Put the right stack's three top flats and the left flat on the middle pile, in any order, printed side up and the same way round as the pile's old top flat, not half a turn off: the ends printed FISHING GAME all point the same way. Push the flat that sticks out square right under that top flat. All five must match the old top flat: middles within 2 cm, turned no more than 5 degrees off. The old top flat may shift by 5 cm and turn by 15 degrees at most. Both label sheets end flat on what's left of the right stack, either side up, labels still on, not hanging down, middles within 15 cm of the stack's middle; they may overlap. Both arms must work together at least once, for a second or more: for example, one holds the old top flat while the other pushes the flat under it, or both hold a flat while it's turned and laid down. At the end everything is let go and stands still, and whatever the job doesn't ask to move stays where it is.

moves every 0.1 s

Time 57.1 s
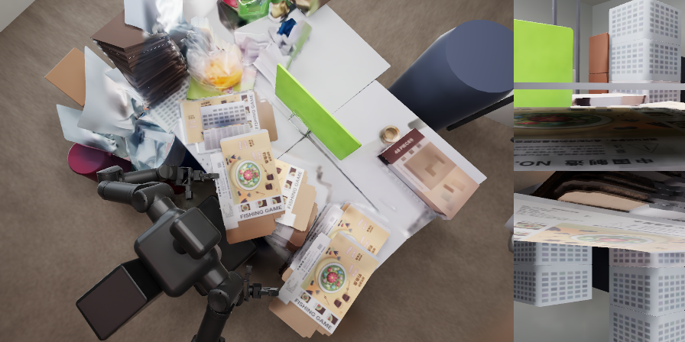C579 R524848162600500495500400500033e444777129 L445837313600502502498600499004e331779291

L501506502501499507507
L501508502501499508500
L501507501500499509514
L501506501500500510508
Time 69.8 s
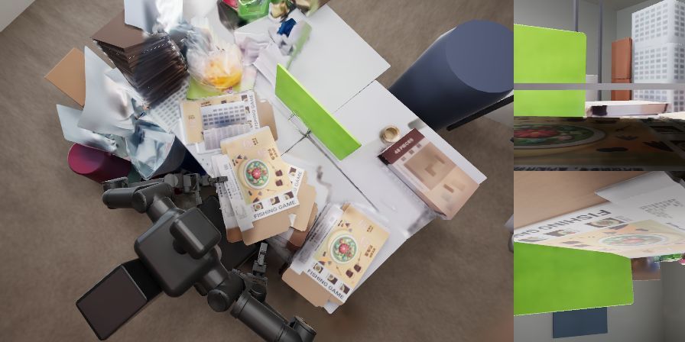C579 R508816223519511597505401510029e532738150 L455834309599499511501600499004e334785282

R545504462490482497500 L465507513501509501496
R534504470492488499500 L473506511500507501496
R525504478494491499500e497479505 L480504509500505501496
R513503489497496499500e495490493 L490502505
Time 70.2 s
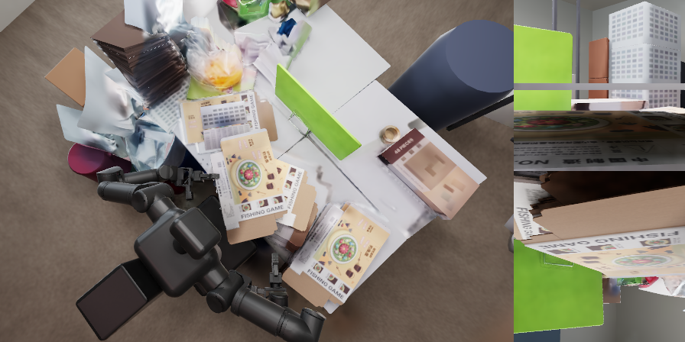C579 R519817213502520598502402520026e537723163 L445835312600499502501600499004e331779291

R508502496 L496501503
R502501499
R501501499
R501501499
R501502499
hold
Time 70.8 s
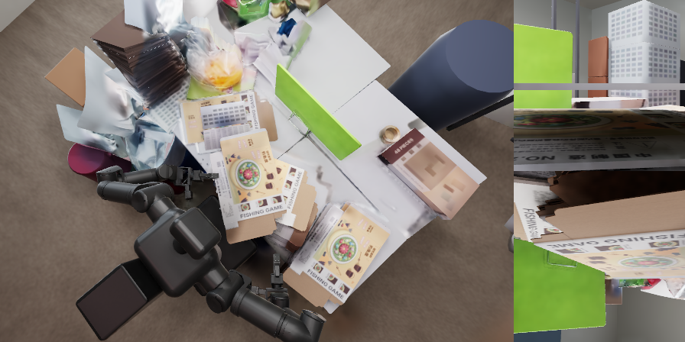C579 R520817212503520598501402520026e536722162 L444835313600500502500600500004e331778291

hold
hold
L501501500500500502496
L501502501500500504496
L501504501501499507507
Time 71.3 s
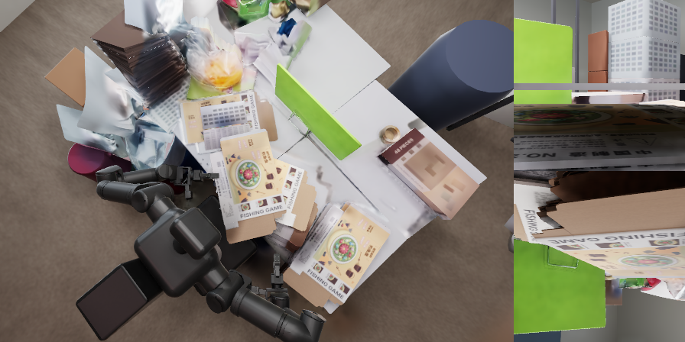C579 R521817212503520598501402520026e536722162 L445836313600504502496600500004e330778291

L501507501501499509500
L502506500500500509514
L502506500500500509508
L502504500500500514519
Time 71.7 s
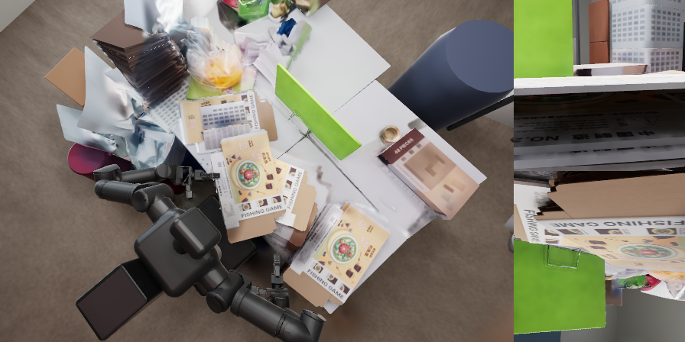C579 R521817212503520598501402520026e536722162 L445839313598519503481598500015e329775292

L503503500499500520514
L503501500500500520518
L501503499500500520511
L492503499500500514506
